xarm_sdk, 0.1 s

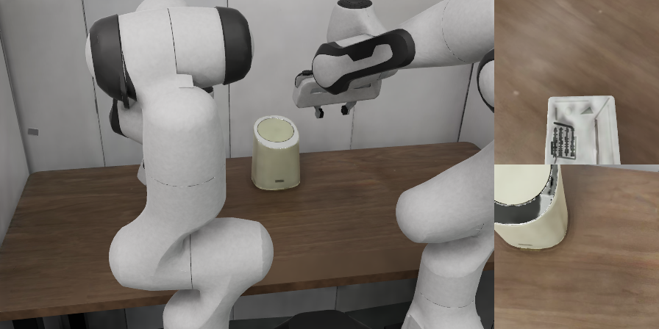R 398 -168 276, 30 -4 -95, -4 -100 3, 51. L 447 214 129, 32 19 -93, 53 -85 0, 78. Camera -704 366 782, 84 -25 -47, -28 -96 0
right.set_servo_cartesian([397.5, -167.6, 275.5, 178.3, -17.2, -1.9])
right.set_gripper_position(555)
left.set_servo_cartesian([447.0, 214.4, 128.9, 179.7, -21.9, 32.0])
left.set_gripper_position(850)

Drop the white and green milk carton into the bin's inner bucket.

right.set_servo_cartesian([447.5, -107.3, 242.0, 179.5, -26.6, -5.8])
right.set_gripper_position(464)
left.set_servo_cartesian([466.7, 223.1, 95.4, 180.4, -21.8, 32.4])
